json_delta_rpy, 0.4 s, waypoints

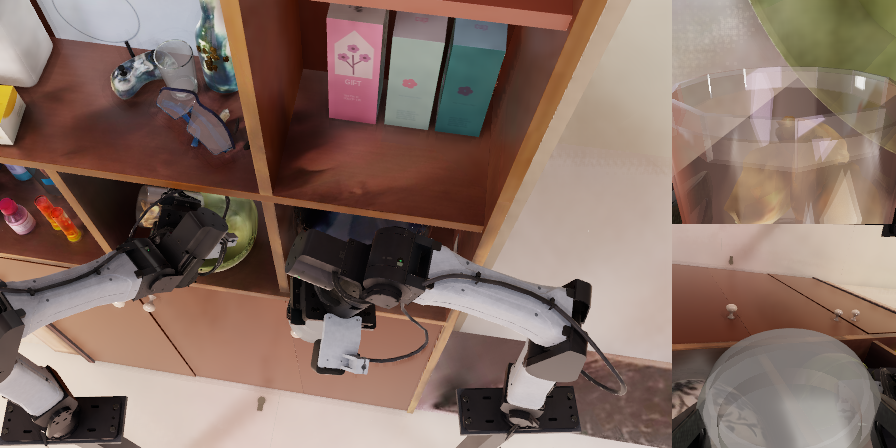R 87 -53 277, 7 39 -92, -4 92 38, 76. L 334 211 152, 85 26 -46, -53 38 -76, 75. Camera -243 -73 1215, 45 -1 -89, -2 -100 0

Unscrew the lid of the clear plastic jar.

{"right": {"position": {"x": -0.1, "y": -0.2, "z": 0.0}, "rotation": {"roll": -0.1, "pitch": -0.1, "yaw": -0.5}, "grip": 0.36}, "left": {"position": {"x": -2.4, "y": -18.0, "z": 10.0}, "rotation": {"roll": 19.8, "pitch": 4.4, "yaw": -9.8}, "grip": 0.36}}
